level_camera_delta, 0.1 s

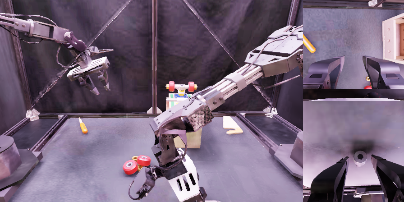R 113 389 366, 42 91 4, -10 0 100, 36. L -186 212 705, 37 87 33, 93 -35 -12, 35. Camera 409, 0 34 94, 100 0 0

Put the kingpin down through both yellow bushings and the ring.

R504500501500500499501 L500500500500500500499
